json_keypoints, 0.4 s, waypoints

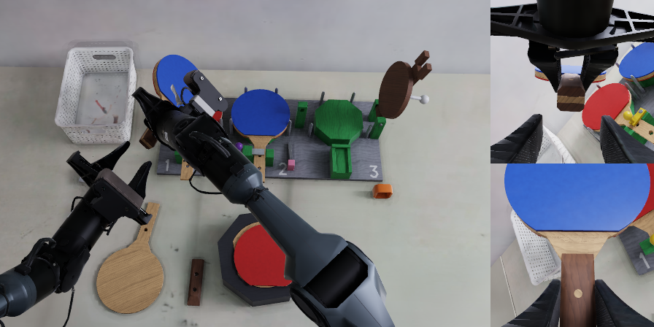R 456 119 218, 58 43 -70, -36 -63 -69, 24. L 375 157 223, 92 -35 -17, -37 -64 -67, 46. Camera -2 -50 946, 46 2 -89, 4 -100 0
{"right": {"points": [386.7, 67.7, 301.1, 463.8, 133.1, 232.8, 448.0, 105.1, 202.5]}, "left": {"points": [264.0, 199.2, 244.1, 362.2, 136.0, 201.0, 386.8, 178.7, 245.5]}}

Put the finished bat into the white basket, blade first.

{"right": {"points": [386.9, 71.8, 296.5, 457.8, 129.4, 218.1, 450.5, 116.7, 204.6]}, "left": {"points": [268.9, 195.0, 245.7, 367.1, 131.2, 203.6, 391.3, 172.8, 248.2]}}
